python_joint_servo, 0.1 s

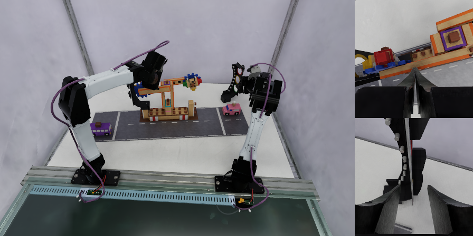R joints -19 121 72 40 -41 -5, 566 -381 128, 92 38 -12, 38 -92 -1, 46. L joints -42 93 87 -37 -34 -13, 373 92 237, 82 1 -57, -13 -97 -21, 0. Camera -459 -83 819, 72 5 -69, 6 -100 -1
right.servo_j([-0.327, 2.112, 1.263, 0.696, -0.709, -0.089])
right.gripper.move(0.046)
left.servo_j([-0.732, 1.630, 1.526, -0.654, -0.594, -0.224])
left.gripper.move(0.000)

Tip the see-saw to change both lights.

right.servo_j([-0.315, 2.114, 1.264, 0.710, -0.696, -0.088])
left.servo_j([-0.715, 1.625, 1.469, -0.593, -0.569, -0.201])
